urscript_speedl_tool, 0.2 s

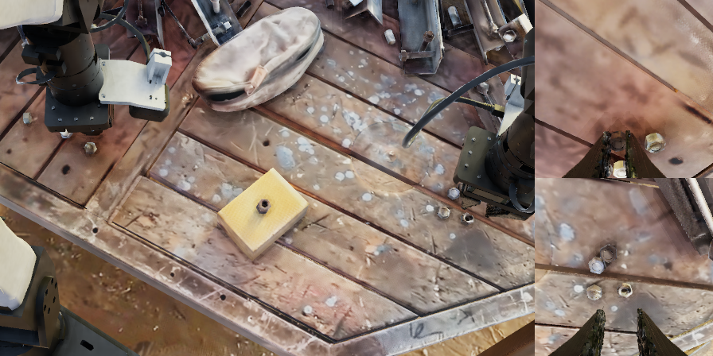R 282 646 263, -1 100 -2, 93 0 -36, 26. L -164 681 366, 0 100 -1, 9 -1 -100, 13. Camera 696, 6 91 40, 100 -7 0

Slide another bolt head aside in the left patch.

speedl(in_tool([-0.005, 0.001, 0.008, 0.01, 0.00, -0.27]), a=5) # right
rq_move(183) # right
speedl(in_tool([0.005, -0.001, 0.001, 0.00, 0.00, 0.00]), a=5) # left
rq_move(233) # left
